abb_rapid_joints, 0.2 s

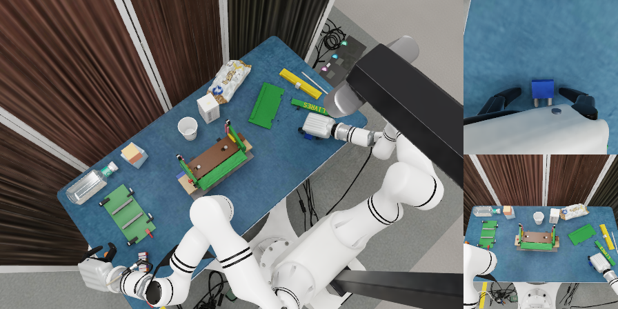R joints 35 -81 -27 -79 -69 72 -17, 324 -358 9, 0 0 -100, 89 46 0, 53, tips -9 64 131, -9 136 137, -15 88 81, -33 87 76, -52 92 73. L joints -106 -92 98 -121 -158 -59 -305, 414 452 248, 59 -45 -66, 43 88 -22, 19, tips -7 77 136, -5 120 143, 6 89 89, 23 90 84, 42 97 82. Camera 139 207 1201, 26 -21 -94, -64 -77 0
T_ROB_R: MoveAbsJ [34.6,-81.4,-26.8,-78.5,-69.3,72.4,-16.8], vmax, fine, tool0;
T_ROB_R: g_MoveTo 52.9;
T_ROB_R: Set_thumb [-8.8,63.9,131.0];
T_ROB_R: Set_index [-8.8,136.4,137.1];
T_ROB_R: Set_middle [-15.0,88.0,80.7];
T_ROB_R: Set_ring [-32.9,87.4,75.9];
T_ROB_R: Set_little [-51.9,92.2,72.7];
T_ROB_L: MoveAbsJ [-106.1,-92.4,98.3,-120.6,-157.9,-58.7,-305.4], vmax, fine, tool0;
T_ROB_L: g_MoveTo 19.1;
T_ROB_L: Set_thumb [-7.2,76.5,136.4];
T_ROB_L: Set_index [-5.4,119.8,142.7];
T_ROB_L: Set_middle [5.6,89.0,88.8];
T_ROB_L: Set_ring [23.4,90.3,84.2];
T_ROB_L: Set_little [41.9,97.1,81.7];

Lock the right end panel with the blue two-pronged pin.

T_ROB_R: MoveAbsJ [34.6,-81.9,-26.9,-76.5,-70.2,72.3,-15.6], vmax, fine, tool0;
T_ROB_R: g_MoveTo 31.1;
T_ROB_R: Set_thumb [-9.1,71.9,129.7];
T_ROB_R: Set_index [-8.6,128.3,135.7];
T_ROB_L: g_MoveTo 25.2;
T_ROB_L: Set_thumb [-7.2,76.8,136.3];
T_ROB_L: Set_index [-5.4,119.1,142.4];
